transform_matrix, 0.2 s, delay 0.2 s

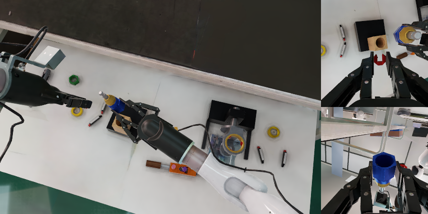R 466 177 229, 41 91 -5, -90 39 -18, 35. L 447 265 263, 25 -42 -87, -28 -90 35, 21. Camera 232 5 931, 34 7 -94, 20 -98 0
right matrix: 0.142 -0.902 0.407 0.466 -0.115 0.394 0.912 0.177 -0.983 -0.176 -0.048 0.229; gripper: 0.035
left matrix: 0.929 -0.275 0.248 0.447 -0.153 -0.895 -0.418 0.265 0.337 0.351 -0.874 0.263; gripper: 0.021

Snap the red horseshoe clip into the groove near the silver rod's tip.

right matrix: 0.150 -0.904 0.401 0.466 -0.122 0.385 0.915 0.177 -0.981 -0.186 -0.052 0.229; gripper: 0.000
left matrix: 0.894 -0.368 0.257 0.446 -0.215 -0.853 -0.475 0.243 0.394 0.370 -0.841 0.287; gripper: 0.000
